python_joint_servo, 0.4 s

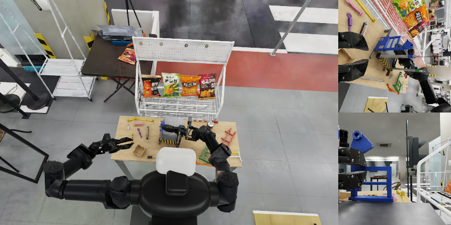R joints -49 -13 48 -33 -92 57 46, 513 69 144, 21 98 0, -1 1 -100, 10. L joints 105 91 61 -101 59 -27 -36, 369 273 190, 38 -82 -42, -91 -42 0, 24. Camera -125 42 1408, 52 -1 -85, 2 -100 3
right.servo_j([-0.863, -0.226, 0.842, -0.574, -1.606, 1.000, 0.810])
right.gripper.move(0.010)
left.servo_j([1.826, 1.587, 1.068, -1.770, 1.038, -0.480, -0.637])
left.gripper.move(0.024)

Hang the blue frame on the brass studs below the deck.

right.servo_j([-0.867, -0.219, 0.849, -0.562, -1.598, 0.992, 0.802])
right.gripper.move(0.000)
